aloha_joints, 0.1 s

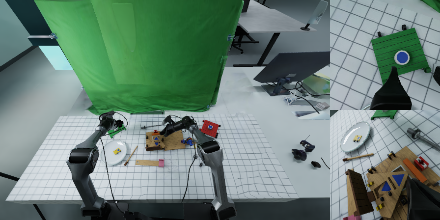R joints 17 133 -100 54 53 -72, 440 4 76, 2 77 -64, 86 -34 -38, 0. L joints 1 113 -82 21 37 -35, 484 346 88, 45 20 -87, 38 -92 -2, 63. Camera -58 -43 899, 65 2 -76, 2 -100 -1
[0.021, 1.966, -1.424, 0.363, 0.638, -0.611, 0.64, 0.300, 2.322, -1.749, 0.949, 0.933, -1.251, 0.00]

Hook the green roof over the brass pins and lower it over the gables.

[0.031, 1.996, -1.406, 0.390, 0.583, -0.651, 0.64, 0.300, 2.322, -1.749, 0.949, 0.933, -1.251, 0.00]
